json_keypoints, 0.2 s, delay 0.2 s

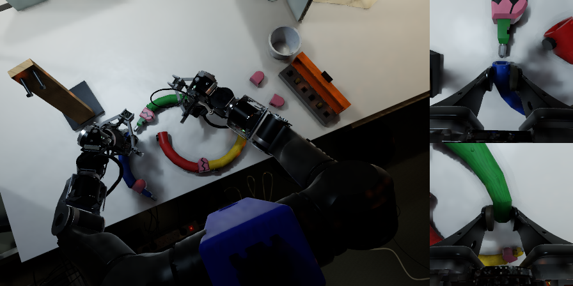R 363 -43 21, 14 11 -98, 56 -83 -1, 30. L 345 187 23, 14 -21 -97, -83 -56 0, 30. Camera 93 12 919, 14 -6 -99, -41 -91 0
{"right": {"points": [346.0, -56.1, 139.3, 348.7, -22.6, 21.4, 376.5, -64.2, 20.8]}, "left": {"points": [327.6, 212.4, 138.5, 324.2, 172.9, 22.5, 365.7, 200.6, 22.6]}}

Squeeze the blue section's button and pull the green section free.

{"right": {"points": [345.3, -55.1, 146.2, 356.9, -35.0, 28.1, 367.9, -51.7, 28.0]}, "left": {"points": [327.0, 212.3, 150.3, 336.0, 180.4, 34.5, 352.6, 191.6, 34.4]}}
